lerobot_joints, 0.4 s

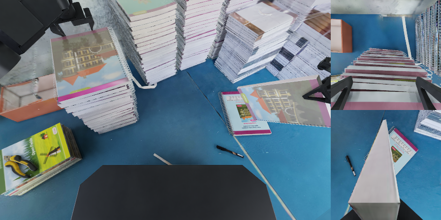R joints -19 60 14 -69 -52 56 56, 520 -481 360, 32 27 -91, 70 -71 4, 18. L joints 72 -26 -66 36 71 32 -68, 778 372 428, 28 13 -95, 42 -91 0, 100. Torso joints 318. Base. Camera 218 27 784, 49 0 -87, 0 -100 0
{"right_j1.pos": -18.9, "right_j2.pos": 60.0, "right_j3.pos": 13.7, "right_j4.pos": -68.9, "right_j5.pos": -52.0, "right_j6.pos": 56.0, "right_j7.pos": 55.9, "right_grip.pos": 18, "left_j1.pos": 72.4, "left_j2.pos": -26.3, "left_j3.pos": -66.5, "left_j4.pos": 36.3, "left_j5.pos": 70.8, "left_j6.pos": 32.2, "left_j7.pos": -67.7, "left_grip.pos": 100, "t1.pos": 317.5, "forward.pos": 0.0, "left.pos": 0.0, "turn_left.pos": 0.0}

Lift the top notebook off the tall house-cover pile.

{"right_j1.pos": -4.3, "right_j2.pos": 59.8, "right_j3.pos": 4.0, "right_j4.pos": -79.0, "right_j5.pos": -32.9, "right_j6.pos": 45.2, "right_j7.pos": 39.4, "right_grip.pos": 0, "left_j1.pos": 69.8, "left_j2.pos": -30.6, "left_j3.pos": -66.0, "left_j4.pos": 48.8, "left_j5.pos": 70.4, "left_j6.pos": 40.4, "left_j7.pos": -68.7, "left_grip.pos": 100, "t1.pos": 317.5, "forward.pos": 0.0, "left.pos": 0.0, "turn_left.pos": 0.0}
